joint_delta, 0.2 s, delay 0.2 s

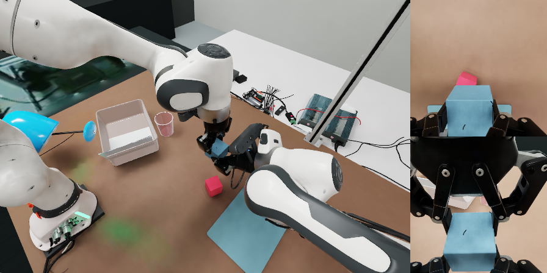R joints 17 55 49 -85 11 165 -64, 459 216 223, -2 82 -58, 100 3 1, 57. L joints -3 0 -31 -127 -1 128 -123, 458 241 247, 0 0 -100, 100 2 0, 57. Camera 155 -2 772, 46 43 -77, 69 -72 0

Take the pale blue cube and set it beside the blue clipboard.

R499498500498500500501459 L500500499500500500500465
